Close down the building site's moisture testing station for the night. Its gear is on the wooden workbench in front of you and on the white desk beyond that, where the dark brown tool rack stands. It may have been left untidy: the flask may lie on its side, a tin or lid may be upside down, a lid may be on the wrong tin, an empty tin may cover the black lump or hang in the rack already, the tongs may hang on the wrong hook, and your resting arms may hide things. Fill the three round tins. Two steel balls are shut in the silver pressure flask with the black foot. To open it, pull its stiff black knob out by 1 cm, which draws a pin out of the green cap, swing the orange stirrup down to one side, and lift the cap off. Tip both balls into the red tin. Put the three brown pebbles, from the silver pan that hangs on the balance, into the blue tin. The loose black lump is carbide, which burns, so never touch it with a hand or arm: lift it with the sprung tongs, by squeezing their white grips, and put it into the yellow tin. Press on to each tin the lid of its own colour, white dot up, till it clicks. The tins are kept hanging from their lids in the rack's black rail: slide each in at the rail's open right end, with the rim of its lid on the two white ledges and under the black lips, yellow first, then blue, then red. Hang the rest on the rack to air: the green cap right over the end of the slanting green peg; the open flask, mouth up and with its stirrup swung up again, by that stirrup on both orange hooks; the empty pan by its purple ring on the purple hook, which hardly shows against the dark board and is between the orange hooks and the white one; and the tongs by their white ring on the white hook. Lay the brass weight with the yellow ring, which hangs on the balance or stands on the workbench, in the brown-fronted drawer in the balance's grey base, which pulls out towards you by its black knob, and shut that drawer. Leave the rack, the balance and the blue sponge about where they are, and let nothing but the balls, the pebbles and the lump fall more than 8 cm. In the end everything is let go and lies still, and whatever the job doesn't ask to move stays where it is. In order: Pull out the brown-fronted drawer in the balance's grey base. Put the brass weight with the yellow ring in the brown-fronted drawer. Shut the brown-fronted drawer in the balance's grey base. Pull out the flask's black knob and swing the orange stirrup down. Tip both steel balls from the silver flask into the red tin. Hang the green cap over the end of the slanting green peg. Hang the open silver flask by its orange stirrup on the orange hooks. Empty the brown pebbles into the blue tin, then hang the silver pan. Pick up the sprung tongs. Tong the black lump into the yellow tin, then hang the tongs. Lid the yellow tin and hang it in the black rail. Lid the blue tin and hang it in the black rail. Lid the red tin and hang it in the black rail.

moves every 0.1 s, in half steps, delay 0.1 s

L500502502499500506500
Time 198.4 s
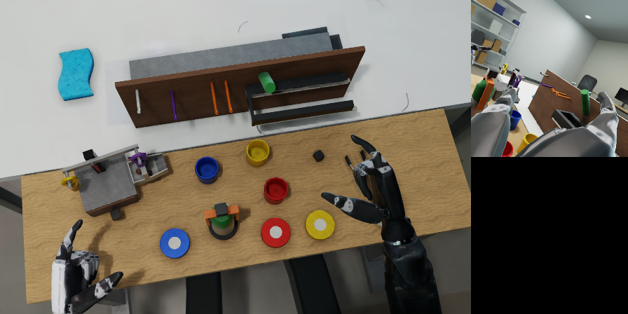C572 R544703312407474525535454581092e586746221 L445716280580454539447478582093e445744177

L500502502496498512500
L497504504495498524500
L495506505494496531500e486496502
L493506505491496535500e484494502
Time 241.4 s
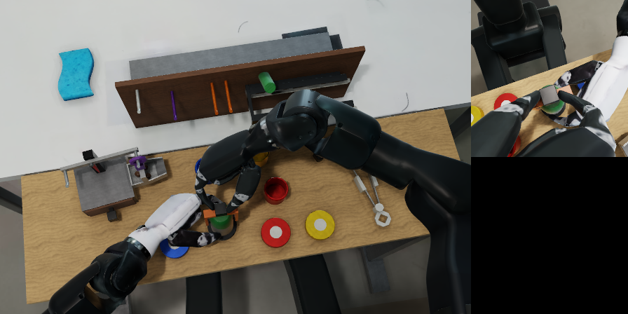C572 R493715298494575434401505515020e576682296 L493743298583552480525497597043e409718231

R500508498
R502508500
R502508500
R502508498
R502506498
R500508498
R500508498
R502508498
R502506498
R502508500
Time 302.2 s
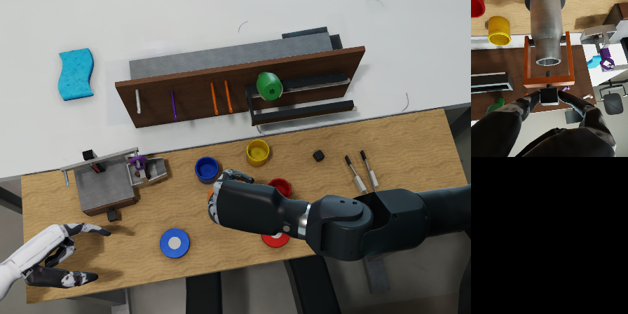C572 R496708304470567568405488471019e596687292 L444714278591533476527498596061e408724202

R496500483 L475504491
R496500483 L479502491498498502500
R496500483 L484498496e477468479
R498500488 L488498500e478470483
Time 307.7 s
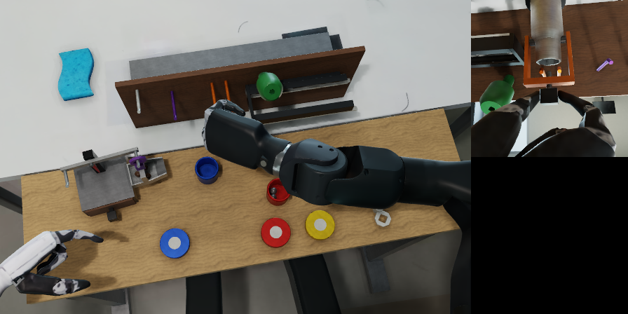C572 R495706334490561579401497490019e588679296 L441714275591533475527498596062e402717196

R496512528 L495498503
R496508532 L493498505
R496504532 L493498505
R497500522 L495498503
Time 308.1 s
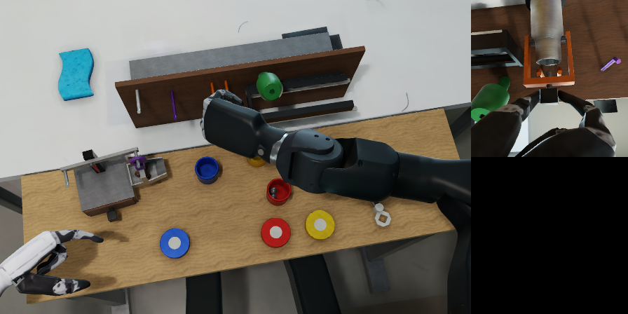C572 R494708340490561579400496491019e587680296 L441714275591533475527498596062e402717196

R496500518 L495498503
R496504516e492486503 L494498503
R496504514e491484505 L493498505
R496500514 L495498503
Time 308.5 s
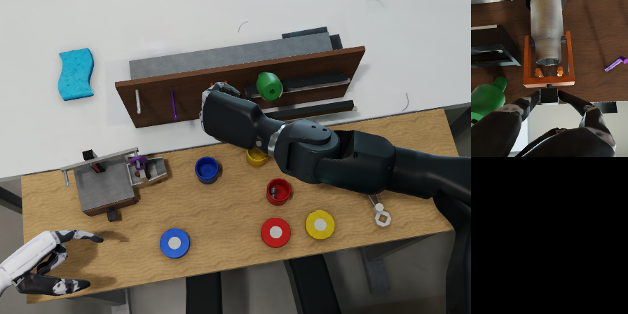C572 R494709343491561579400497491019e585679296 L441714275591533475527498596062e402717196

R496500512 L495498503
R497508506 L495498503
R498510502 L493498505
R500510502 L493498505
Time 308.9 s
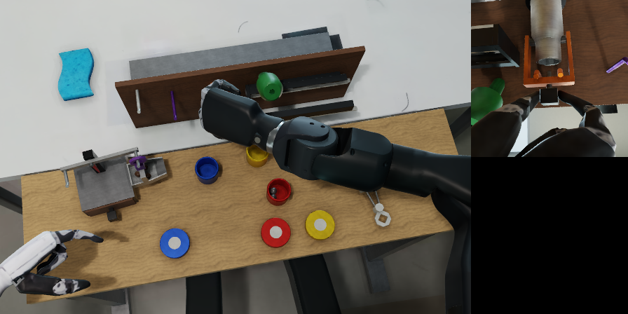C572 R494710345490561579400496491019e584678296 L441714275591533475527498596062e402717196

R500508500 L495498503
R502508500 L495498503
R502506500 L493498505
R502504500 L493498505
R502504500 L495498503
R502504502 L495498503
R502506502 L495498503
R502506500 L493498505
R502506500 L493498505
R502504500 L495498503
R502504500 L495498503
R502504500 L494498503
R502506500 L493498505
R502506502502502500525 L495498505503498505500
R504506503502502500525 L497498508509500509500
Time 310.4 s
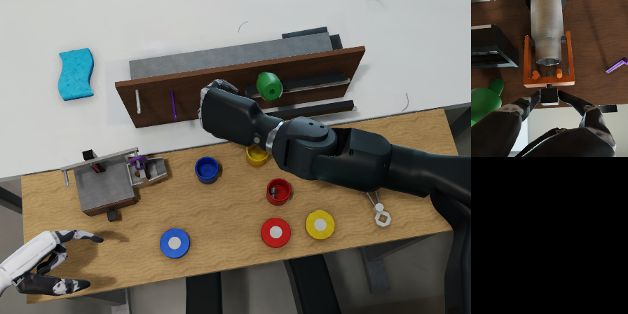C572 R493710345490560579401496491020e584679296 L441714275591533475527498596062e401717196

R505498497500502500515 L498498512517500521500
R507490491498500500505 L502496514523502527500e484478502
R513472480 L504492515526504530500e483476504
R521460477 L502496514526504534500
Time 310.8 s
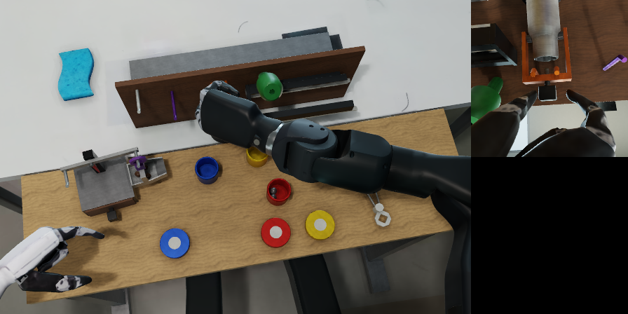C572 R493708343489560579401495491034e585678296 L441715277585548479528491595062e401715196

R540466471503502508500 L504496515526504532500
R559480468506502517500 L506494515526504530500
R579510470503504521500 L506492513525504528500
R590534474499504522500 L506492513521504523500
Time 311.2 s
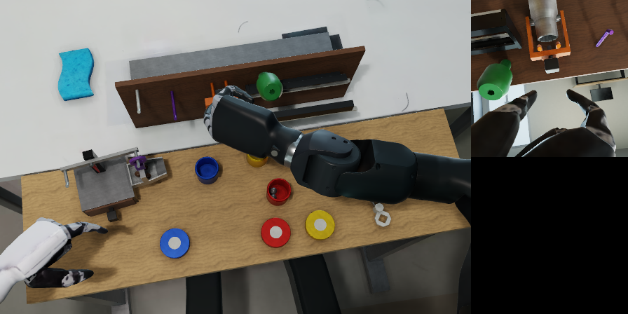C572 R500698336482555582402484489034e596679293 L442715280570570488535481592062e399714198

R588542478497504522500 L502492512519504521500
R590542478500506518500 L502494512519502521473
R590544476502506518500 L505494511519502521473
R588542474502506518500e580568428 L505494511519504521490
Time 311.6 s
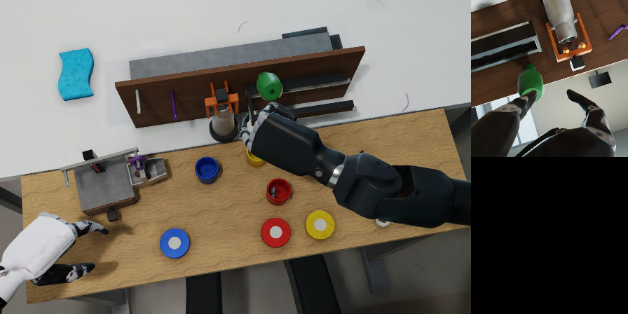C572 R511701332474549583405470488034e609687286 L443715282560580495539477589044e399714199

R591546472504508513500e575572421 L505494511518504519500
R587558465503508508500 L505494511518502519500
R584564461501508508500 L505492511519502521500
R560542476499506504500e541548433 L503492508513502512500
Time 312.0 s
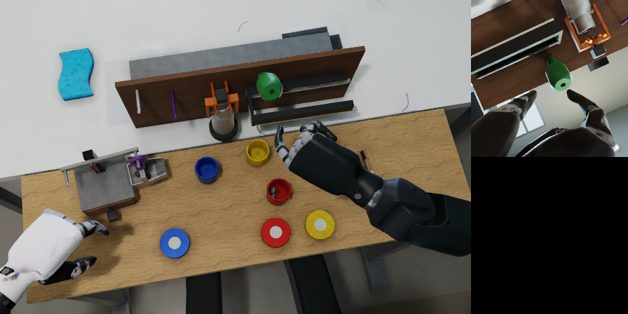C572 R527704326471538588410458488034e623698273 L443715283546589504546473585038e400714200

R562538478502506500500e538548428 L503494508513502512500
R565544466506504503500 L502496512516502516500
R574558458504504503500 L507494511520504519500e492490501
R558542474502506500500 L505492509513502512500e488482496
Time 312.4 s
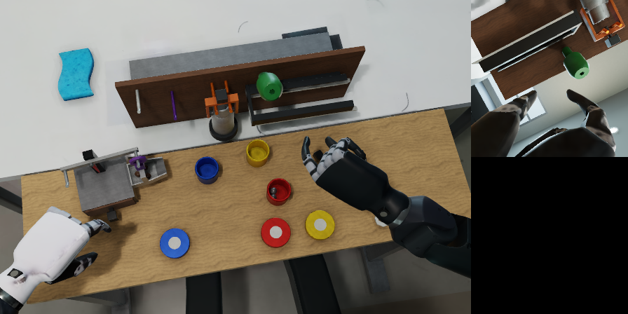C572 R536705323471530591411456487034e629704262 L444715285538592511549470582038e400715200

R560536476505506495500e530528427 L501496504510502514500
R567526471511504493500e534528416 L499498508516502518500
R572552457505502493500 L503496508517504521500
R549558464497502492500 L503494506513502512500e486480496
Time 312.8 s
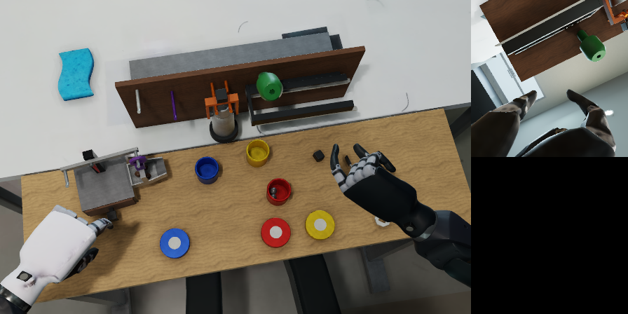C572 R547706319473520594411458484034e636707250 L445715286528594518554469578038e399713200

R558538476501504490500e525508435 L505494507513502512500e485474494
R566526473510502487500e526504425 L499498508513502520500
R572546461508502485500 L501498508515502520500
R549550468497502490500 L501496506513502512500
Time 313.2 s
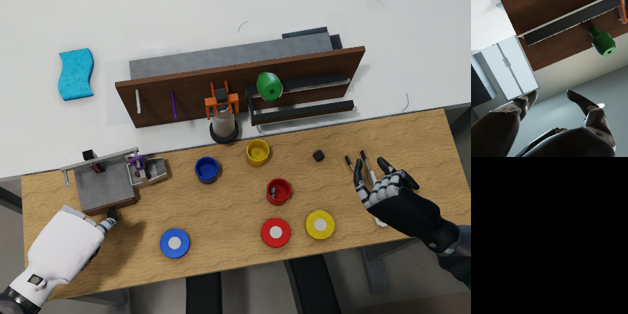C572 R557709314474514596409464481034e641707238 L445715287517595526559469574038e397711200

R556534475500500486500 L505494507513502512500e486476496
R565524470507494481500e524484439 L503496510518502519500e482470496
R577528470507496477500e523484433 L501498506517504523500
R572552459499496476500 L503496508517504521500
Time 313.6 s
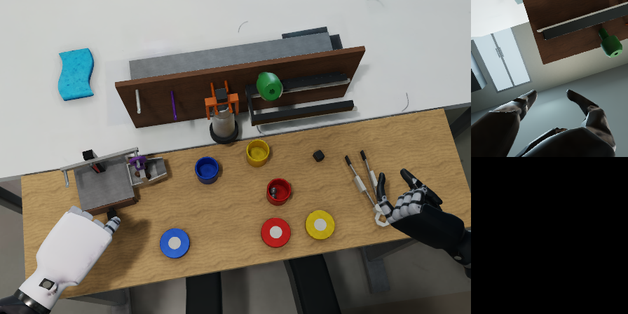C572 R568710310473508596406474476034e645703229 L446715289507593536564468570038e396709200

R572552457500492472500 L507494511519504521500
R571530469503494474500 L509494509518504519500e488478502
R558524478503498478500e508488455 L511494510519504521500e485474504
R545522478502498482500e500508456 L503496510522504529500
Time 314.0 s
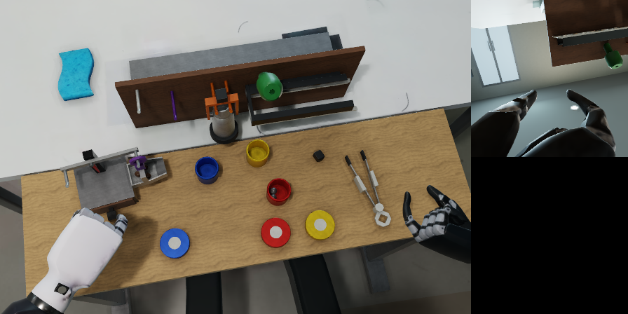C572 R580715304470508595405491470035e650697221 L448715290495588547571470564038e396709200

R523532479493500493500 L508496513526506530500
R508532483490500499500 L512496514527506528500
R503514492e490522485 L515498510525506528500e497494508
R501510494e488528484 L513498510525506528500e491484509
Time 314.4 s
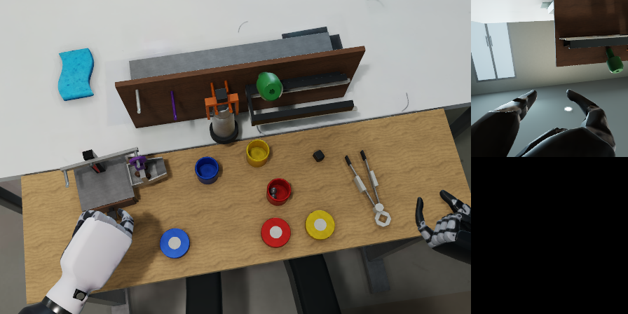C572 R584717302469509595405496469035e649698217 L448715293477575562578476558038e397710201

R497514494 L512500514524508530500
R497516492 L513502520524506530500
R499512494 L520512533525506528500
R499510494 L527520542525506528500e517524539
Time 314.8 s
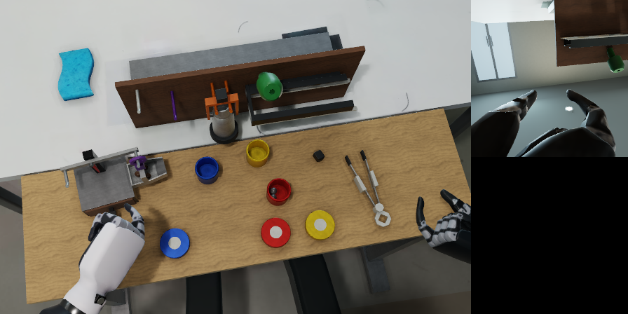C572 R584717303470509595405495470035e648701215 L451715296465556575585485551038e397711203

R501510494e493514491 L530526550525506528500e516520547
R501510494e491516491 L531526553525506528500
R497512494 L529526552523506525500
R497512494 L528522546519506521500
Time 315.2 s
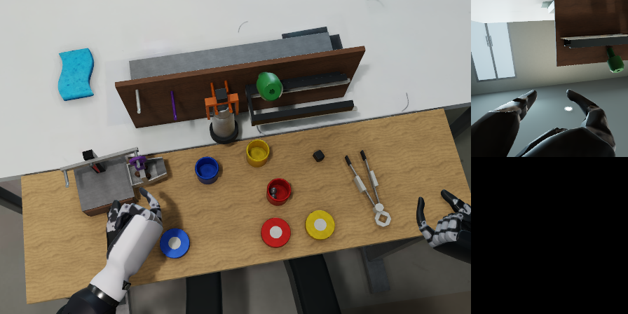C572 R584717302469509595405495470035e647703214 L456720305458534584589496546038e402716210

R499508496 L519514537516502516500e516512534
R501508496 L512510532513502512500e508502531
R501508496 L508508529509502509500
R501508496 L502506527509500509500
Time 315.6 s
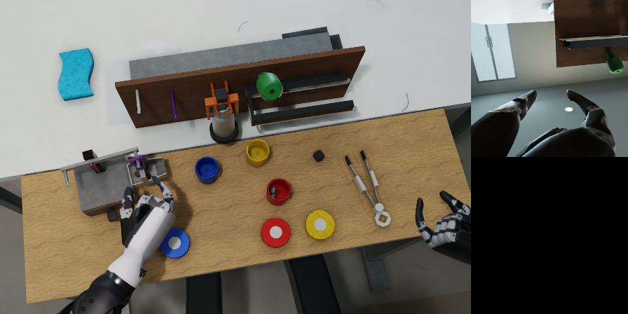C572 R584718302469509595405495470035e647703214 L459725311457521588590502544038e405720215

R501508496 L503502521509502507500
R501508496 L504502519505502505500
R501508496 L500498514
R500506498 L498496514506500503500
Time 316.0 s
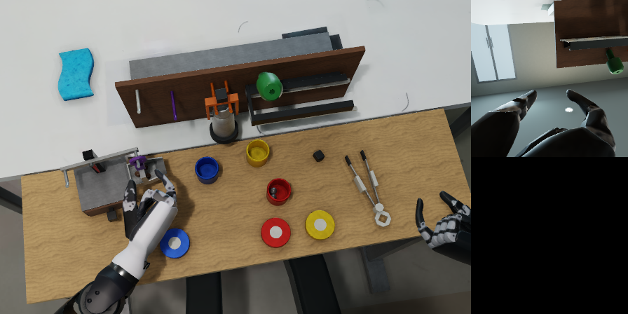C572 R584718302470510595405495470035e647703214 L460726314457516589590504543038e407721218

L496500516
L496502516e498492514
L496498512e494490511
L497492508
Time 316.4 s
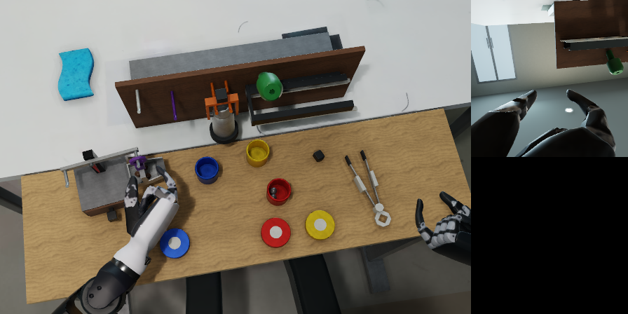C572 R584718302470510595405495470035e647703214 L461727316457515589590504543038e407721219

L493492505
L494494503
L494494503
L495494503
L495494503
L495494503
L495494503
L495494503
L495494503
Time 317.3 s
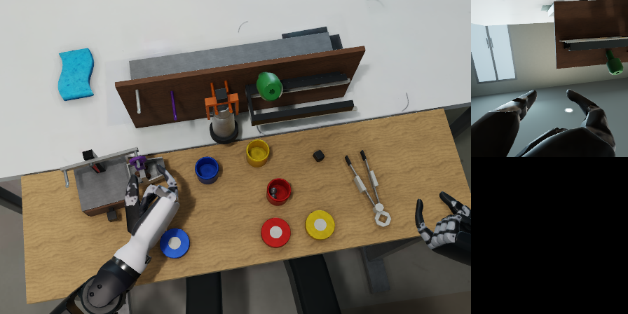C572 R584718302470510595405495470035e647703214 L461727317457514589590504542038e407721220

L496496501
L496498501
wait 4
L497502504
L497506508
L494510513498500502500
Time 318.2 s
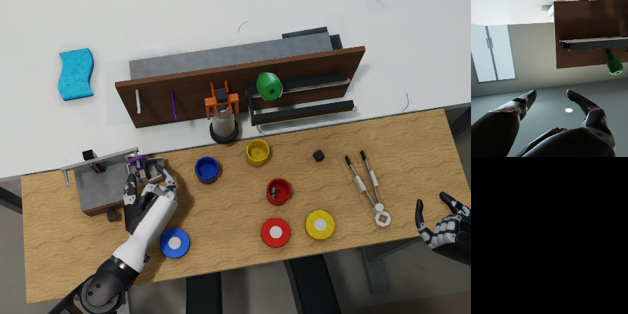C572 R584718302469510595405495470035e647703214 L459727318457514589590504543038e407720220

L494510515
L496508516
L496508514
L501504510
